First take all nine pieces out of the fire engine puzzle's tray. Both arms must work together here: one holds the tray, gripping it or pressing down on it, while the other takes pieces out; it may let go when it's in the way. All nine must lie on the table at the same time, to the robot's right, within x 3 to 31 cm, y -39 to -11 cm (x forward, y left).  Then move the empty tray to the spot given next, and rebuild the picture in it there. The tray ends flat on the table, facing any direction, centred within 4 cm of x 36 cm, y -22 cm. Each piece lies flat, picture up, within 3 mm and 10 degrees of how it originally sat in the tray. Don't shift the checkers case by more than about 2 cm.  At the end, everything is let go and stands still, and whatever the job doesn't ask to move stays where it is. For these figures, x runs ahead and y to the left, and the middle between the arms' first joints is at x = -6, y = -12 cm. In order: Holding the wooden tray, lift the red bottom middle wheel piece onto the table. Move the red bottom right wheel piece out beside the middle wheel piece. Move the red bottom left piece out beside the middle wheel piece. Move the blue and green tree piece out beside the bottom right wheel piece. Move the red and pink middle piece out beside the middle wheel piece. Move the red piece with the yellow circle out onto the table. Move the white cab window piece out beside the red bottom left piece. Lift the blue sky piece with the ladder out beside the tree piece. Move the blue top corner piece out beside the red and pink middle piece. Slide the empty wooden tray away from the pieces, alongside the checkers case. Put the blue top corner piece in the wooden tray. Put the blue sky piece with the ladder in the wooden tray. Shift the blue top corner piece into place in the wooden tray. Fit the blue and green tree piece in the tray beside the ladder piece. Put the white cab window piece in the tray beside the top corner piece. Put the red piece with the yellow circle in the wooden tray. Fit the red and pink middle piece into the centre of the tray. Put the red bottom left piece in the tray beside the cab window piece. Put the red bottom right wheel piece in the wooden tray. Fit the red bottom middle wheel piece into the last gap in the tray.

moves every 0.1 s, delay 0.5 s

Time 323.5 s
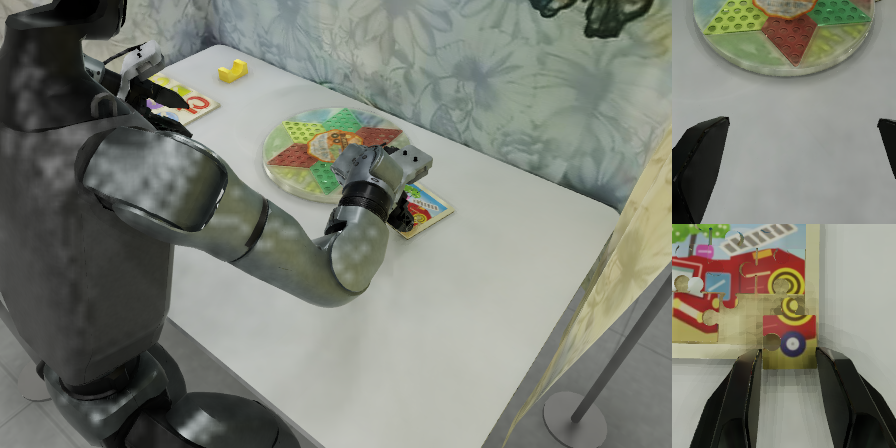C544 R524639394543585530561497421028e499600336 L440615426577560522527500404081e383607388

R498497508
R498496507
R497495507
R497495507
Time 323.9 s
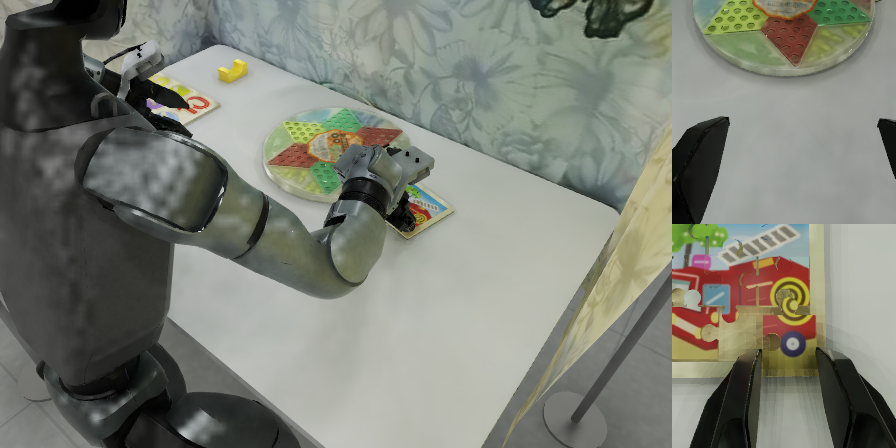C544 R525640396544585529559497419028e498600338 L440615426577560522527500404081e383607388

R497495507
R497495508
R497495508
R498497506
R498497505
R498497505
R498497505
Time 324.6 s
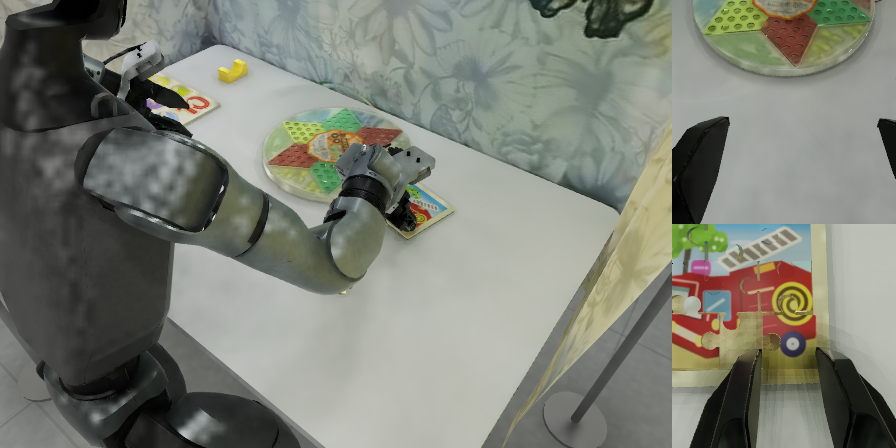C544 R525640397545585529559497419028e498599339 L440615426577560522527500404081e383607388

R498497505
R498497505
R498497505
R498497505
R499497504
R499498503
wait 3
